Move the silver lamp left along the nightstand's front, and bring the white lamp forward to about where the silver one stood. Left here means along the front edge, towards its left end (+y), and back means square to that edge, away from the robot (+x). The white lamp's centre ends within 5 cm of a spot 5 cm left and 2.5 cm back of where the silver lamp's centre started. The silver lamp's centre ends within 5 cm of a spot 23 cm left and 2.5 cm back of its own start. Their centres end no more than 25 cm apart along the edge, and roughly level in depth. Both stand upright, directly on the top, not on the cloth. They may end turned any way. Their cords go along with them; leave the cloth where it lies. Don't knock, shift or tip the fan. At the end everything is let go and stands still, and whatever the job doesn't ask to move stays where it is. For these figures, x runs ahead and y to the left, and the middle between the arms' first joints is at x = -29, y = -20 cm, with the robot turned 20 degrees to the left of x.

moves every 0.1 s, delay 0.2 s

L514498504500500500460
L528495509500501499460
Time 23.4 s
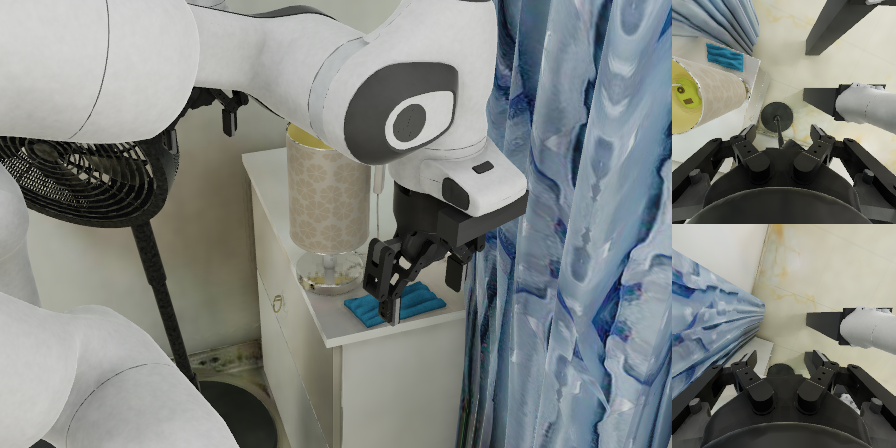C534 R522642417499600499421499439085e429555345 L451642506497600498421496439085e359555437

L541494513500502499460
L550496514500502500475
L555499515499502501490
L543503510
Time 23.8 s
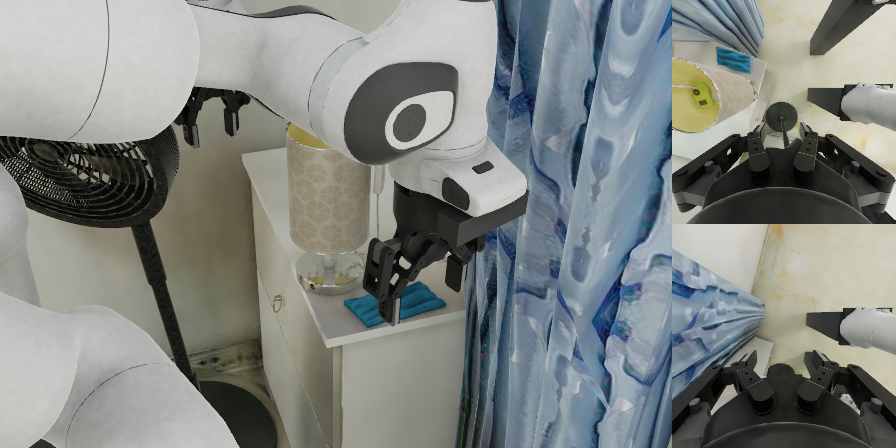C534 R522642417499600499421499439085e429555345 L458639509500600501420501440043e362553440

L541505510497501502500
L539504509
L538502509498500500500
L535502507
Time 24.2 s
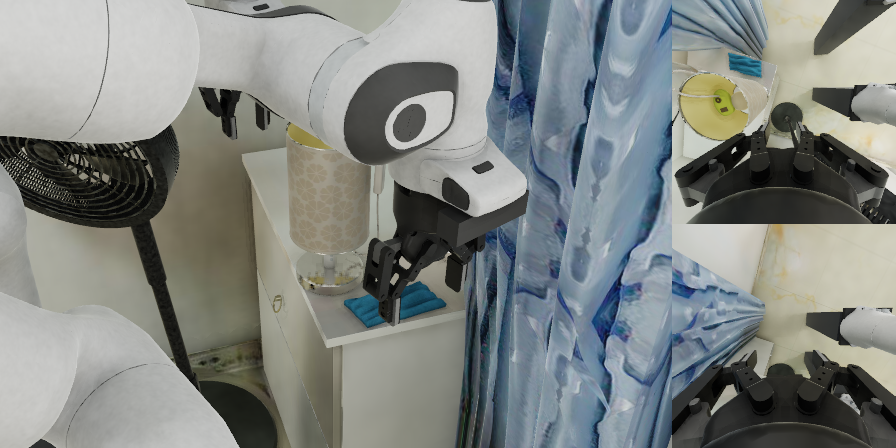C534 R522642417499600499421499439085e429555345 L469638513499600501418500442042e372550446

L529503505
L525503503
L522503502
L520503501498499500500
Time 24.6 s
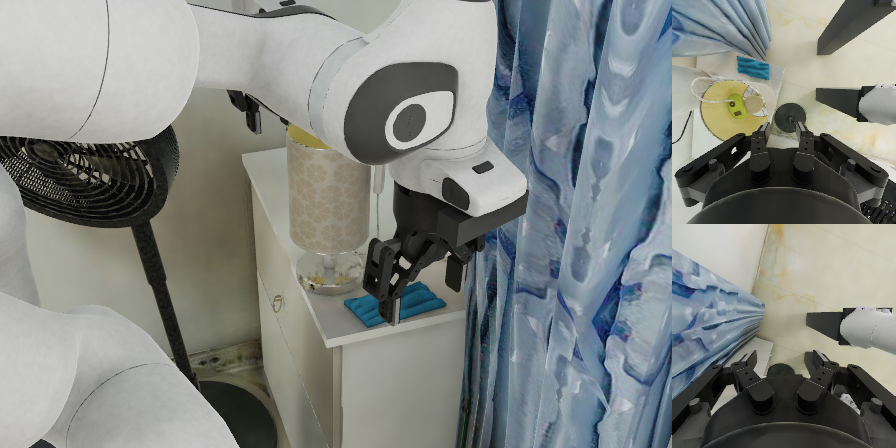C534 R522642417499600499421499439085e429555345 L476638515499600502418500443042e378548450

L519504501
L518504501
L517505501
L517505501
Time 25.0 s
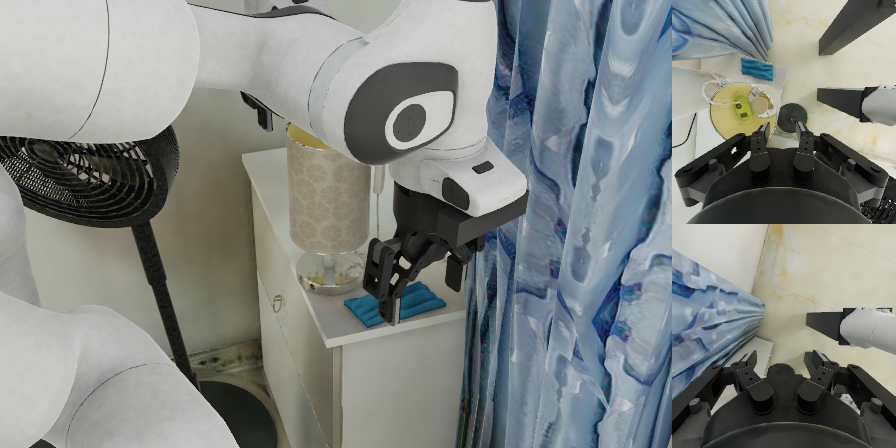C534 R522642417499600499421499439085e429555345 L480638516499600502418501443042e381548452

L515505500
L512505499
L510504498
L508504498
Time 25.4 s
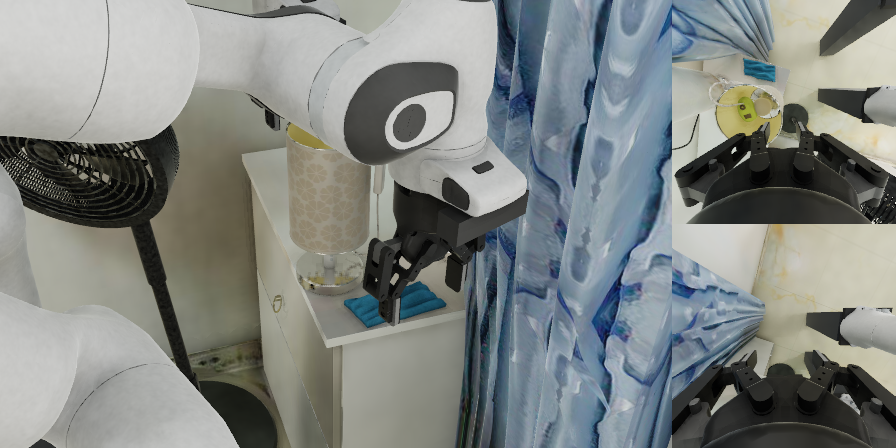C534 R522642417499600499421499439085e429555345 L482638517499600502418501443042e383548454

L507504497
L507504497
L507504497
L505503498
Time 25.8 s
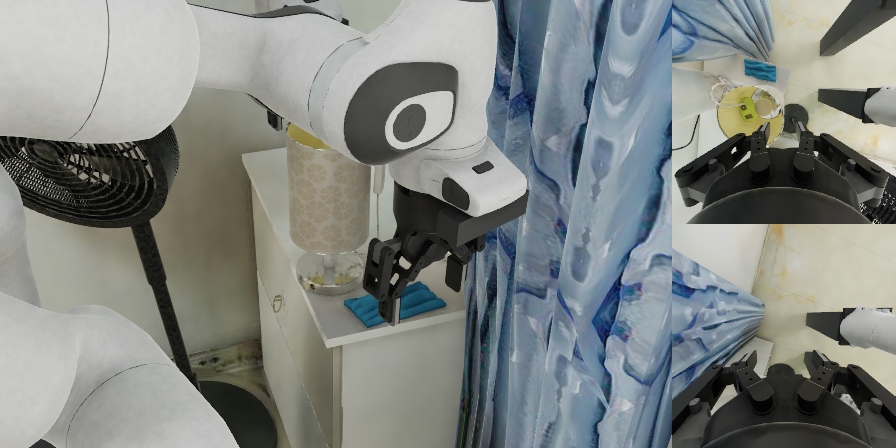C534 R522642417499600499421499439085e429555345 L483638517499600501418500443042e384547454

L503502500
hold
hold
hold
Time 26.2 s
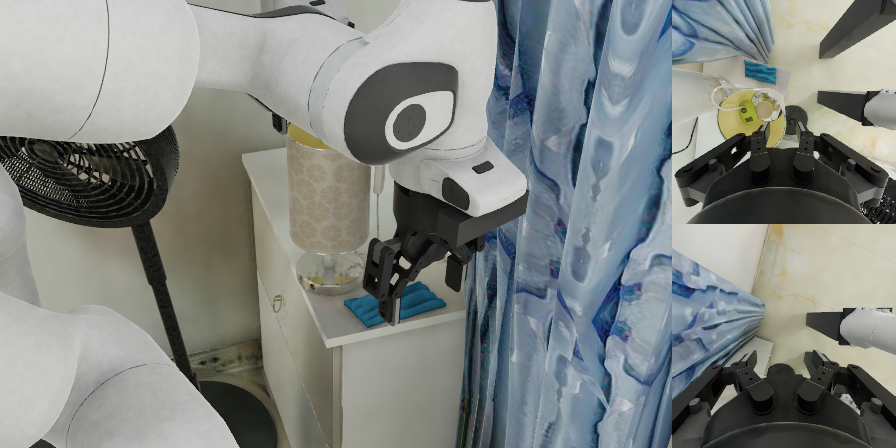C534 R522642417499600499421499439085e429555345 L484639516499600500418499442042e385547455

L498499500
L498499500
L498499500
L498499500
L498499500
L498499500
L498499500
L498499500
L498499500
L498499500
L498499500
L498499500
L498499500
L498510499
L498522499
L498522499
L498527499
L500528500
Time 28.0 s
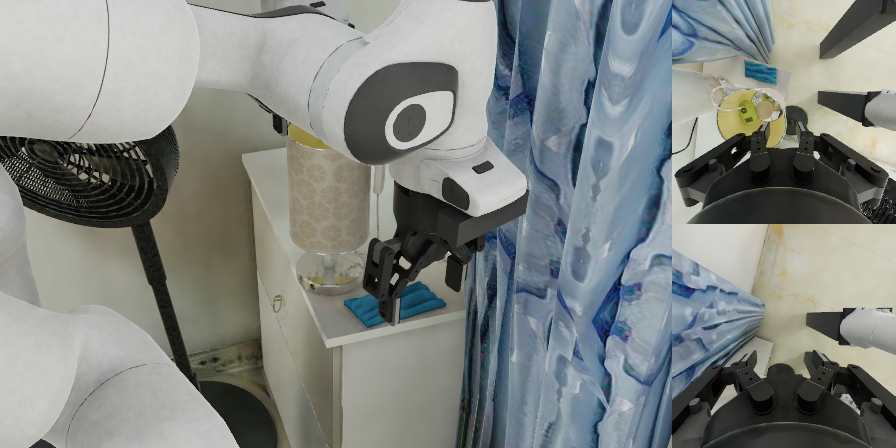C534 R522642417499600499421499439085e429555345 L484641516499600500418499442042e385547455

L501528501
L502526501
L503521501
L504518502
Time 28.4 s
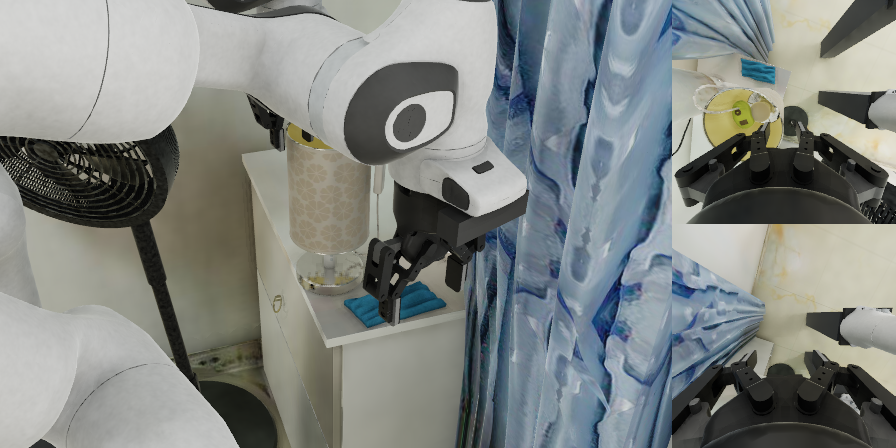C534 R522642417499600499421499439085e429555345 L483647516500600500419500442042e386547456

L504517502
L504517502
L504519502
L504519502
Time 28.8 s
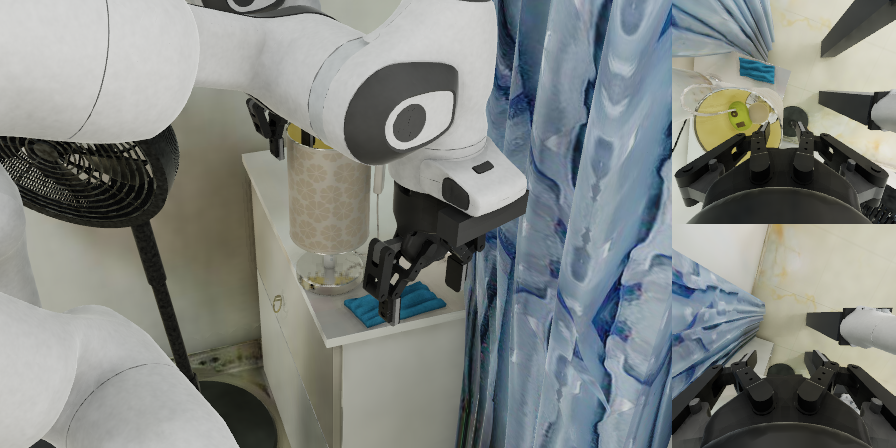C534 R522642417499600499421499439085e429555345 L483650516500600500419500442042e387547456

L504519502
L504516501
L503513501
L504510501
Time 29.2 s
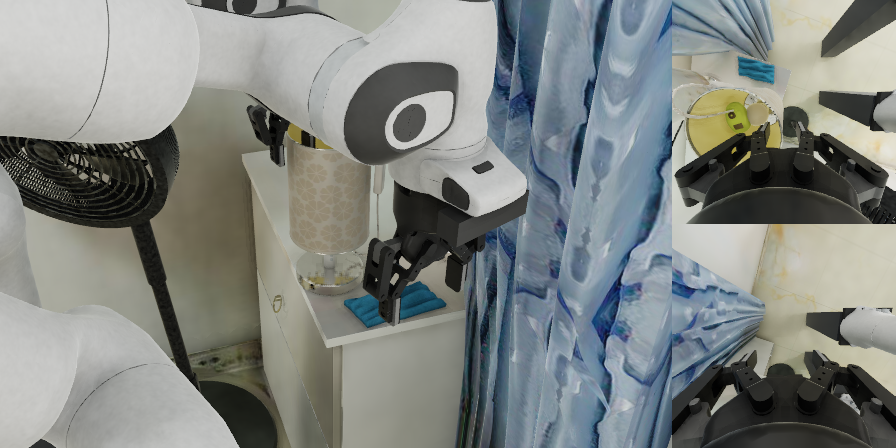C534 R522642417499600499421499439085e429555345 L483653516500600500419500442042e387547457

L504509502
L504508502
L504508502
L503508501
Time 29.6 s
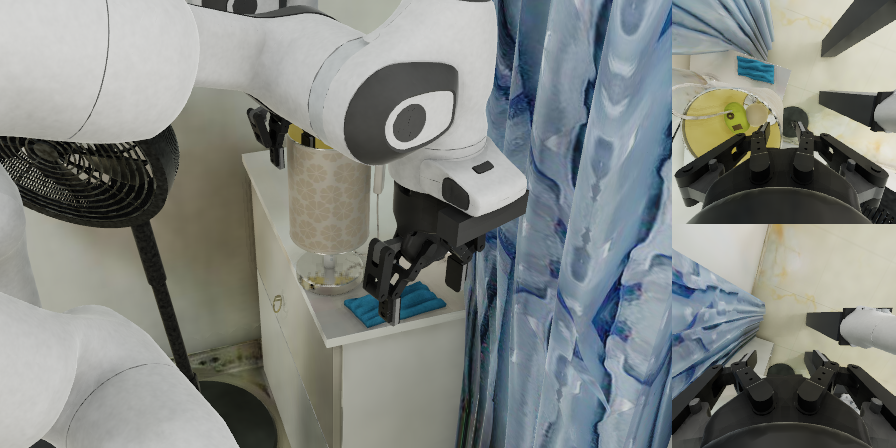C534 R522642417499600499421499439085e429555345 L483653516500600500419500442042e388547457

L503506501
L502504500
hold
L501498500
